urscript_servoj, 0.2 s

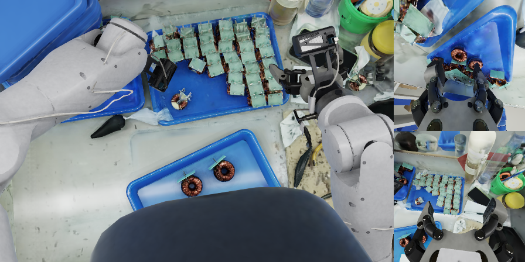R joints -88 -80 92 -127 -77 -4 63, 461 -234 221, 82 13 -56, 17 -99 1, 121. L joints -2 -80 33 -58 59 -47 -29, 542 148 72, 26 14 -96, -83 54 -14, 63. Camera 187 4 1034, 18 -2 -98, -11 -99 0
servoj([-1.5440, -1.3912, 1.6017, -2.2109, -1.3518, -0.0650, 1.0984]) # right
rq_move(0) # right
servoj([-0.0326, -1.3927, 0.5749, -1.0047, 1.0380, -0.8143, -0.4976]) # left
rq_move(122) # left

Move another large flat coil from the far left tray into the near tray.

servoj([0.0545, -1.4635, 0.6189, -0.8184, 1.1492, -0.8069, -0.3411]) # left
rq_move(120) # left
